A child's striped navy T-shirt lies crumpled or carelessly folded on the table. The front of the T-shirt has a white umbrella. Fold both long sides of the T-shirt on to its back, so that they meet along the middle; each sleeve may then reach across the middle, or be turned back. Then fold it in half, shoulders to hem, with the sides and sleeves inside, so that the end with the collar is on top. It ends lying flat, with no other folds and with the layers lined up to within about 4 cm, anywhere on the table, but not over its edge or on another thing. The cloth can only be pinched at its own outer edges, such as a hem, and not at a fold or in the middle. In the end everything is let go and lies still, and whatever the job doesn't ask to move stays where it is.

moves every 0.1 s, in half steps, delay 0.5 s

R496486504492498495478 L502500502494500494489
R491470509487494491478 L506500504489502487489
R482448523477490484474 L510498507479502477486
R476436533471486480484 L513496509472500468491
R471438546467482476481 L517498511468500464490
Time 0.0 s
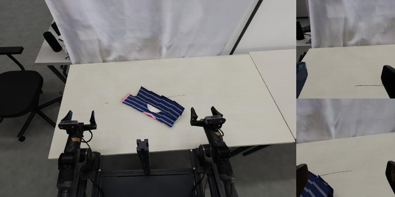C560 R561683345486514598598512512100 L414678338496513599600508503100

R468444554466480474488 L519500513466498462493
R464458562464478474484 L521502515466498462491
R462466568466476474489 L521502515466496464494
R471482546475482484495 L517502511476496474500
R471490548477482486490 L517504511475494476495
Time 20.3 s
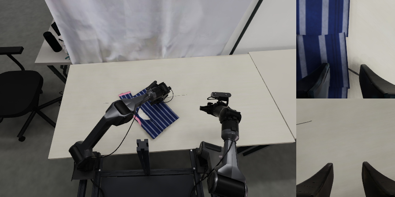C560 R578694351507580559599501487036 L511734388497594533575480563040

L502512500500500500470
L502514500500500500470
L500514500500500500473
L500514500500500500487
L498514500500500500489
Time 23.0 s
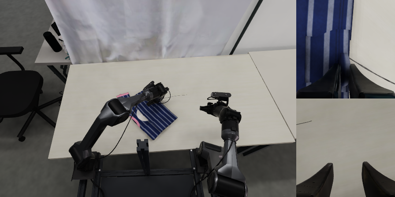C560 R578694351507580559599501487036 L506727384498594533576480562012

L506380494527516460490
L510372495525520460490
L512360499522526463490
L514352501518530467490
L522350503514538477490
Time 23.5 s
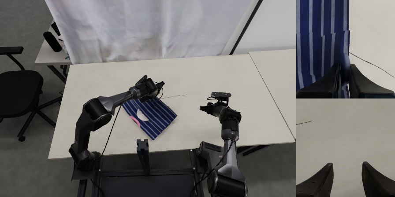C560 R578694351507580559599501487036 L501704379512590542576464554012

L530350504509542483490
L536352502507544484490
L538362500505546484490
L540382503505542478490
L540392505506538472490
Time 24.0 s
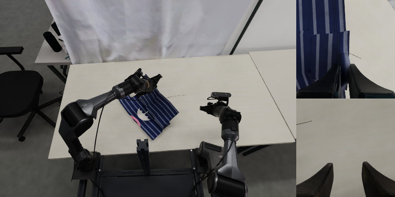C560 R578694351507580559599501487036 L503683378538579548573442537012

L536408506506530470490
L532416506506524470490
L520438499505516480490
L508454495505510488490
L503464490505506492490
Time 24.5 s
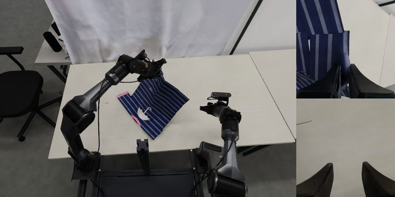C560 R578694351507580559599501487036 L511659381559572537572433515012

L499466492504504494490
L499466492504504494490
L498466494504504494490
L498470494504502494490
L498478494
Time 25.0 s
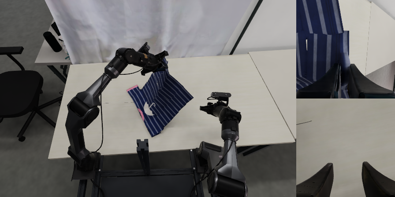C560 R578694351507580559599501487036 L517651383571564529565424507012

L498484496
L498488498
L500494500
hold
hold
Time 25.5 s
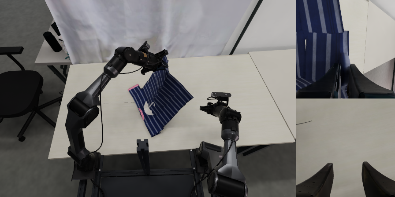C560 R578694351507580559599501487036 L517649383573562529564423505012

hold
hold
hold
hold
hold
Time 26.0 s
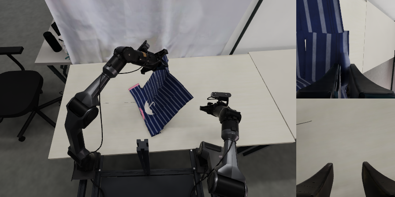C560 R578694351507580559599501487036 L517648382573562529563423505012

hold
hold
hold
hold
hold
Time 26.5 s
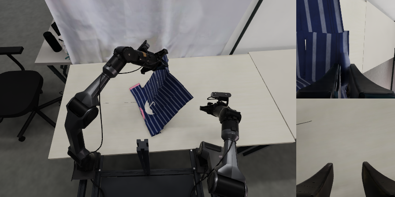C560 R578694351507580559599501487036 L517647382573561529563423504012

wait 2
L488492499
L474486498502498500490
L452478499504496500490
L434476498504496500490
L422482497502494502490
L416488497502494502490
L424496495502496502490
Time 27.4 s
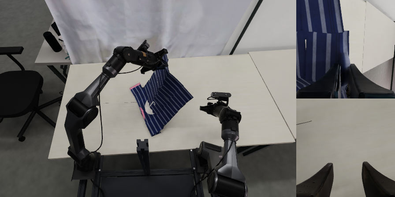C560 R578694351507580559599501487036 L516646382573561530563422504012

L422500495502496502490
L420502497502496502490
L424504497
L422508497500498502490
L420514495500498504490
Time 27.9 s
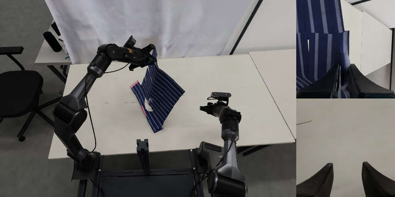C560 R578694351507580559599501487036 L501639383573558537561421504012

L426516495500498504490
L426526495500498504490
L424534495498498502490
L430538495498498502490
L430544495498498502490
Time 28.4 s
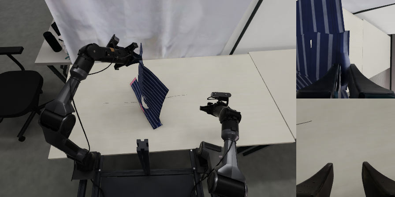C560 R578694351507580559599501487036 L485637383571556542561421503012

L430548495500498502490
L436546496
L438552496500500500490
L438556496500498500490
L444556494
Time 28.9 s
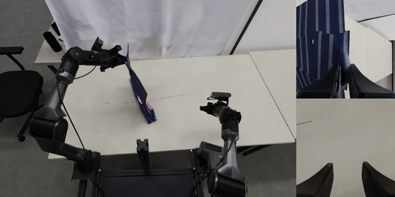C560 R578694351507580559599501487036 L468640384568556547561421504012

L444560496500498498490
L442562496502498498490
L448560497
L446560498502498500490
L444562498
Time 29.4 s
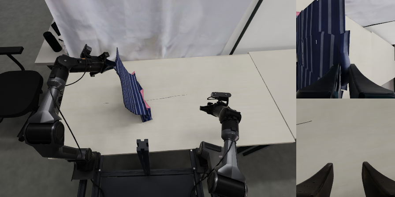C560 R578694351507580559599501487036 L453648384566555550562422504012

L448562497500498500490
L448568497498500504490
L446574496496502506490
L450572497493502508490
L450574495493502508490
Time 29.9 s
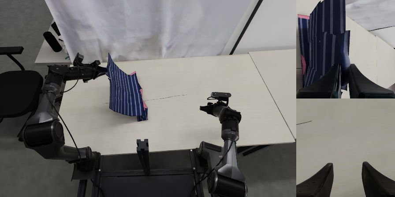C560 R578694351507580559599501487036 L441658384565554554562422503012

L450576493493504508490
L452574493491504507490
L450578491492504505490
L451582489492504505490
L455580489492506503490
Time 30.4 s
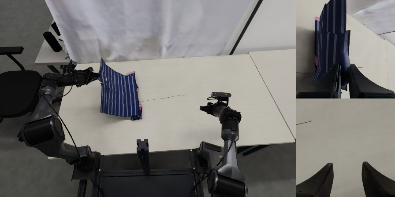C560 R578694351507580559599501487036 L429669384561556557566425503012

L455580489492506501490
L455582487492506499490
L459578485490506497490
L461578485490506497490
L461580485490508499490
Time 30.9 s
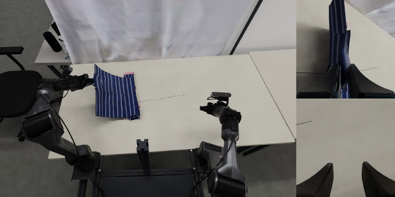C560 R578694351507580559599501487036 L417681384557560556571430503012

L465574486492508501490
L463576486492508503490
L459578485492508503490
L461574485490508503490
L465572486490508499490
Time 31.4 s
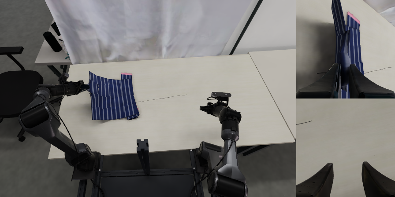C560 R578694351507580559599501487036 L406695384555563554573432505012

L469566486490508497490
L473562484490508495490
L481552483492508493490
L491538483492508493490
L497532484493508491490
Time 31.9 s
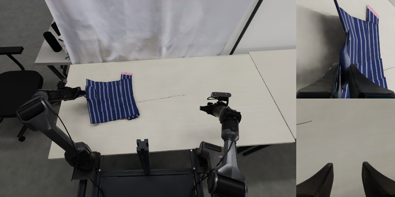C560 R578694351507580559599501487036 L396708383554568550576436505012

L501528484493508490490
L503526484495508488490
L505524484495508488490
L505522484495508488490
L507520484495508488490
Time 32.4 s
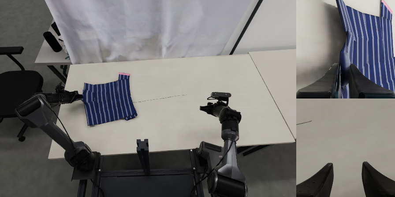C560 R578694351507580559599501487036 L389718382554570547577437505012

L507520482493508488490
L509518483495508490490
L513512483495506490490
L517510485495506490490
L517508485495506492490
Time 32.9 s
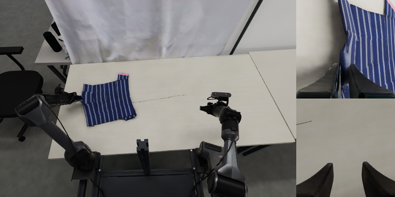C560 R578694351507580559599501487036 L386721382556569545576435505012

L517508485495506492490
L519508485495506490490
L515506487497504492490
L511504491496502494490
L506504494
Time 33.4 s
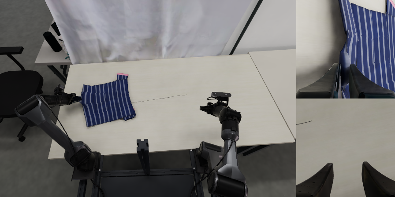C560 R578694351507580559599501487036 L385723381557569545576435505012

L504504496
L504502496
L502502498
hold
hold
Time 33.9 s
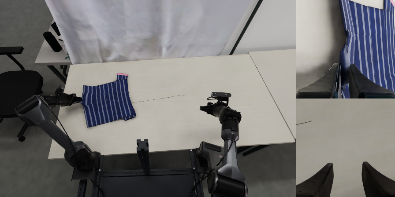C560 R578694351507580559599501487036 L387723380560568542573432504012

hold
L512478499498502506490
L524458498497502512490
L546426495495504520490
L564406498494506526490
L578404499494506528490
L588408500494504524490
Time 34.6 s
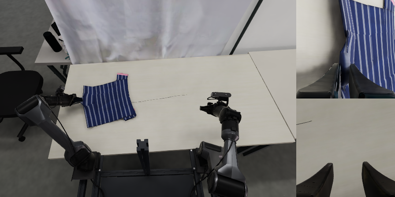C560 R578694351507580559599501487036 L387723379561568541573432505012

L594416500495502518490
L598418500495500512490
L602422501498500506490
L606424501
L610424501500500498490
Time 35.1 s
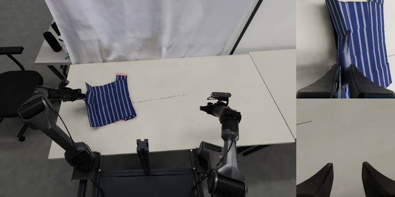C560 R578694351507580559599501487036 L399708378554577535581441504012

L612422501502498496490
L614418505505498488490
L614416507505498482490
L614414507506498472490
L618410508506498464490
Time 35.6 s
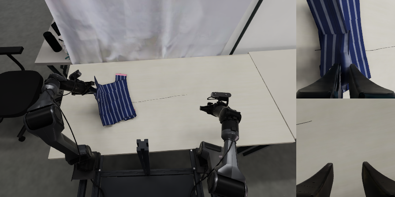C560 R578694351507580559599501487036 L420693377550581530584446505012

L618408508509498456490
L618406508509498452490
L618404510509496458490
L618402510508496464490
L615400512508494472490
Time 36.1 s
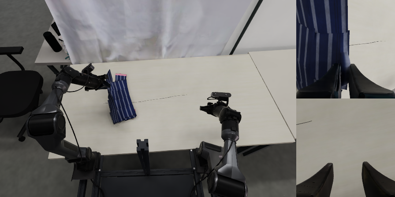C560 R578694351507580559599501487036 L443680377558576530578438506012

L614398511509494479490
L614398511507494482490
L613402513507494484490
L613412513505494486490
L613416513505494488490
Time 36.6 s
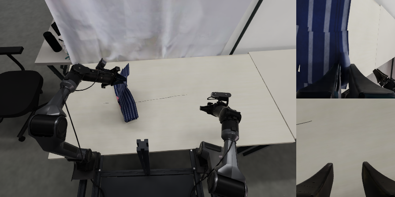C560 R578694351507580559599501487036 L467665376576558529560420505011

L615416512505496484490
L615412512505496478490
L604420511506496474490
L592428510506496474490
L584432509506496474490
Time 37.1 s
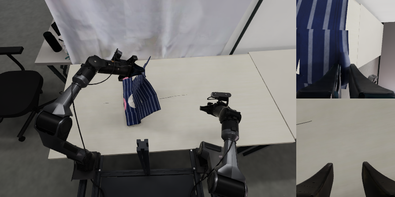C560 R578694351507580559599501487036 L491649377581551530552414505011

L584438509506496476490
L578442507505496480490
L568448506507496484490
L556452506507496486490
L540458505507496488490
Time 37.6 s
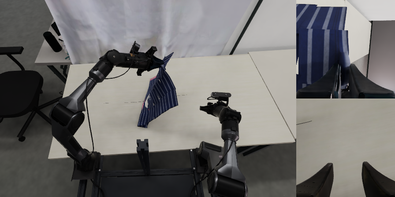C560 R578694351507580559599501487036 L513638378586542529542410505011

L532460504507496490490
L528462506509496491490
L526464504509498493490
L524466502507498492490
L522466499507498492490
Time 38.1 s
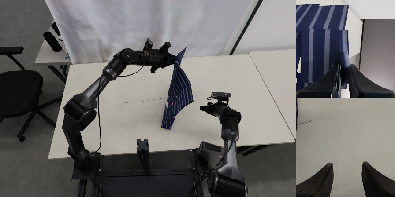C560 R578694351507580559599501487036 L527633378589536529536407506011

L520468497507498492490
L520468495506500494490
L518468497506500494490
L512470497504500494490
L508470497505498492490
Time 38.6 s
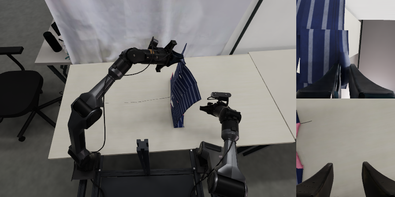C560 R578694351507580559599501487036 L532632380589535530535406505011

L504472496507498492490
L504470494507498492490
L504470496507498492490
L502468496509498493490
L502470498507498492490
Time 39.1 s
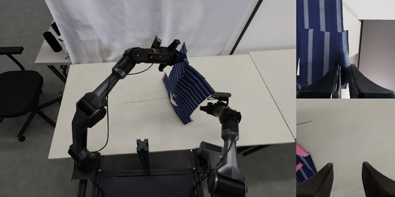C560 R578694351507580559599501487036 L535631380589535529535407506011

L500474500506498494490
L498478498504500496490
L498484498
L498492498
hold
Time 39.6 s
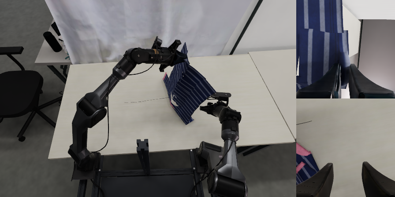C560 R578694351507580559599501487036 L536631379589535529535406506011

hold
L500504500
L500504500
L500504500
L500504500
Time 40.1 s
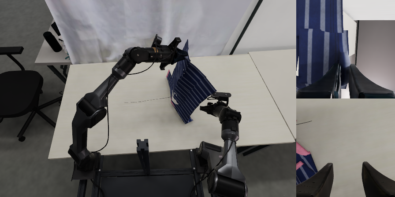C560 R578694351507580559599501487036 L536627379590532531532405503011

L500504500
L500504502
L500504502
hold
L500504502
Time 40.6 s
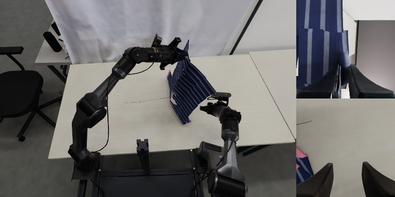C560 R578694351507580559599501487036 L536627379590532531532405503011

hold
hold
hold
hold
hold
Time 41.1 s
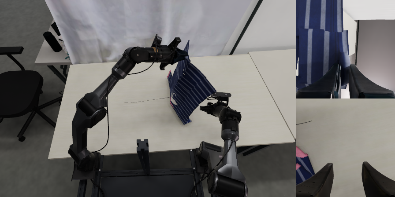C560 R578694351507580559599501487036 L536627379590532530532405503011

hold
hold
hold
hold
hold
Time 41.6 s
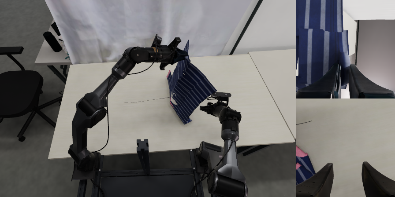C560 R578694351507580559599501487036 L536627379590532530532405503011

hold
hold
hold
hold
hold
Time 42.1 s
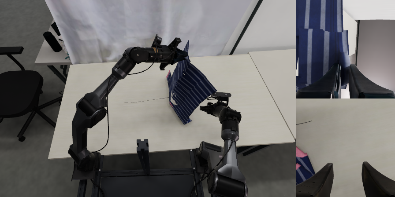C560 R578694351507580559599501487036 L536628379590532530533406504011

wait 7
L482498501
L466500500502498500490
L440494496
L420484497504496496490
L438478496504498494490
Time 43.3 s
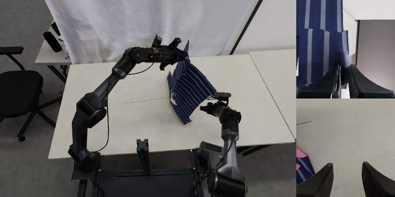C560 R578694351507580559599501487036 L536628379590532530533406503011

L436482494504498496490
L428488493
L422492491500498500490
L416498491500498502490
L417506487500500506490
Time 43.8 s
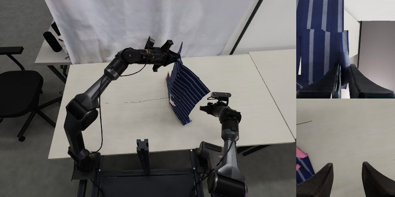C560 R578694351507580559599501487036 L527630379589534531534406504011

L423512483499504508490
L423520483499504508490
L423526483499504508490
L427528483500504506490
L429532483500504506490
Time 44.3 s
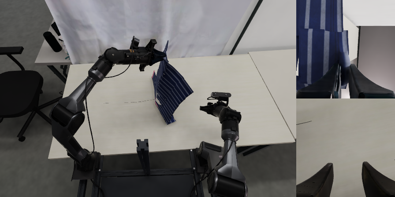C560 R578694351507580559599501487036 L511629380588533535534406504011

L431538483499506508490
L437538484499506508490
L437544484499506508490
L437546482499504508490
L439544484497504508490
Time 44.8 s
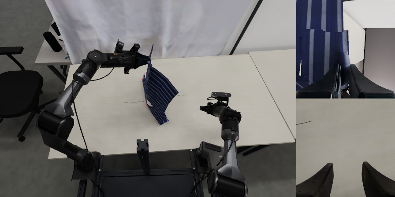C560 R578694351507580559599501487036 L494635379585538536539408504011

L441546484497506512490
L441548484497506514490
L443550482499506514490
L441554482499506522490
L439558482498506526490
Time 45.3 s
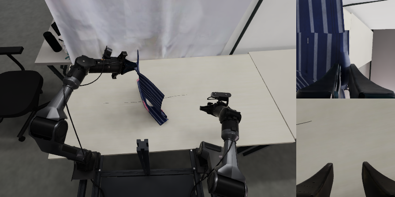C560 R578693351507580559599501487036 L479644378582543537545411504011

L441556484496506528490
L441560482496506530490
L441562484494506530490
L443562484494506530490
L443562484494506524490
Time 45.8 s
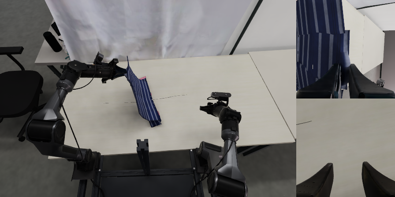C560 R578693351507580559599501487036 L466655378577552537554416505011

L441568484493506520490
L445566484493506516490
L447568487493506510490
L447572487492506505490
L448570491492506501490
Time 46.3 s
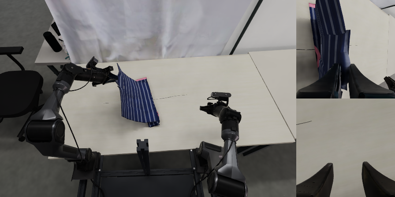C560 R578693351507580559599501487036 L453667377565567537570429505011

L450570493494506500490
L450568493494504498490
L454566493496504496490
L454568493496502494490
L454570495497502492490
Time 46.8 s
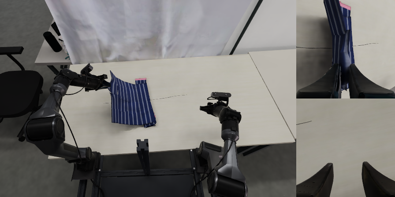C560 R578693351507580559599501487036 L440681375559574533577437504011

L458568495497502490490
L460568495497504490490
L460570493497504488490
L464568494497504488490
L466568494497502488490
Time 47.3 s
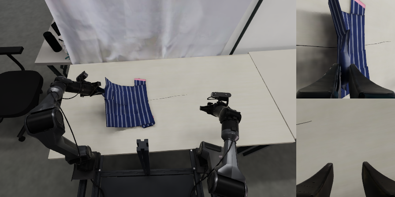C560 R578693351507580559599501487036 L430693375560574532577436504011

L470562492497502490490
L476554492497502490490
L482546493497502492490
L490530495499502492490
L492522495499502492490
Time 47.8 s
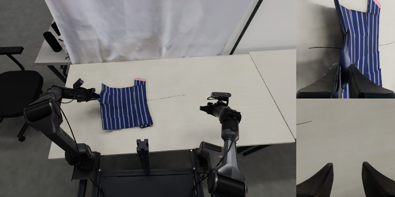C560 R578693351507580559599501487036 L420708375563571531574433504011

L492518497499502492490
L492516497499500492490
L494512500499500492490
L496510500499502492490
L496510500499502492490
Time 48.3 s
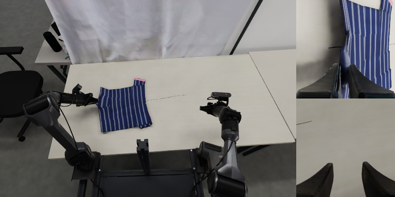C560 R578693351507580559599501487036 L414718374565570529572431504011

L496510498501502492490
L500506496501502492490
L504502496499502492490
L506498498499502492490
L506496498499502492490
